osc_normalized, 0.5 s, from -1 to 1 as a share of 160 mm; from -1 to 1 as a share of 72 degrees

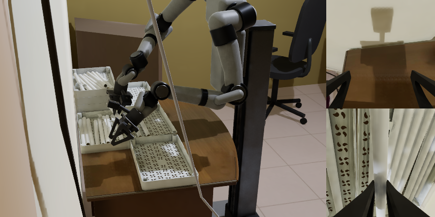R 501 -44 88, 20 3 -98, 97 15 21, 16. L 551 279 128, 75 13 -65, -1 -98 -20, 89. Base. Camera 681 1656 834, -20 -90 -39, -98 22 0

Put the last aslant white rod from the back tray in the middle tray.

[-0.841, -0.099, -0.080, -0.005, 0.026, -0.095, 0.76, 0.000, 0.000, 0.000, 0.000, 0.000, 0.000, -0.98, 0.000, 0.000, 0.000]
